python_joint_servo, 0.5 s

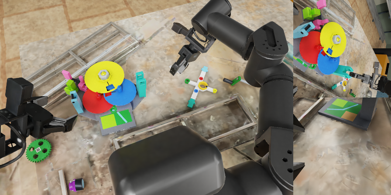R joints -89 -39 92 -53 -64 76 60, 512 -283 133, -11 55 -83, 33 -77 -55, 53. L joints 46 90 64 -141 99 45 -2, 377 162 324, 49 -65 -58, -79 -61 0, 106. Camera 12 44 877, 48 -18 -86, -35 -94 0
right.servo_j([-1.559, -0.688, 1.614, -0.924, -1.119, 1.329, 1.048])
right.gripper.move(0.053)
left.servo_j([0.797, 1.567, 1.116, -2.453, 1.735, 0.777, -0.031])
left.gripper.move(0.106)

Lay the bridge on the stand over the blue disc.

right.servo_j([-1.653, -0.713, 1.873, -1.075, -0.957, 1.256, 1.048])
right.gripper.move(0.064)
left.servo_j([0.793, 1.566, 1.118, -2.455, 1.739, 0.777, -0.031])
